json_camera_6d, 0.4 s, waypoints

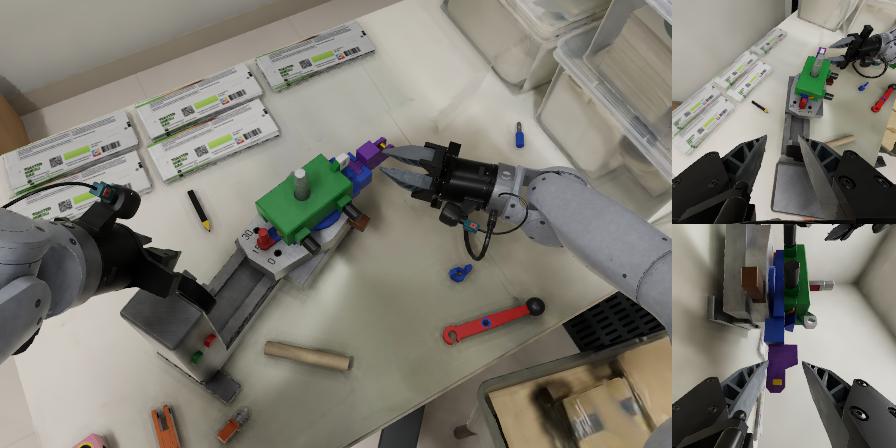R 78 -92 846, -95 -28 13, 2 -47 -88, 41. L -201 33 648, 22 -5 97, 90 39 -19, 38. Camera 809, 0 -46 -89
{"right": {"position": [0.078, -0.092, 0.846], "rotation": [-0.312, 0.835, -0.452, 0.017, -0.471, -0.882], "gripper": 0.041}, "left": {"position": [-0.201, 0.033, 0.648], "rotation": [0.375, -0.918, -0.128, 0.901, 0.393, -0.185], "gripper": 0.038}}

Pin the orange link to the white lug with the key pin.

{"right": {"position": [0.134, -0.100, 0.818], "rotation": [-0.423, 0.680, -0.599, 0.170, -0.590, -0.790], "gripper": 0.030}, "left": {"position": [-0.288, 0.059, 0.657], "rotation": [0.311, -0.942, -0.126, 0.933, 0.328, -0.150], "gripper": 0.039}}
